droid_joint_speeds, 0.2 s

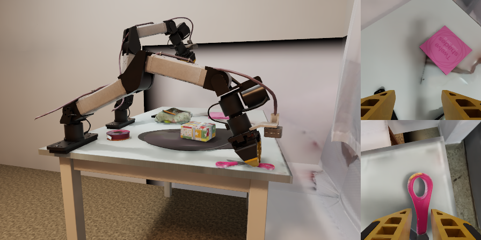R joints -6 156 142 -50 4 7, 615 -251 16, 43 -11 -90, -24 -97 1, 20. L joints 49 100 116 -68 0 0, 286 510 319, 40 47 -79, 76 -66 0, 50. Camera 551 -893 243, -22 96 -18, 98 22 0

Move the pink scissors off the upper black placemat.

[0.00, -0.03, -0.03, 0.01, 0.00, -0.01, 0.91, 0.00, 0.00, 0.00, 0.00, 0.00, 0.00, 0.47]
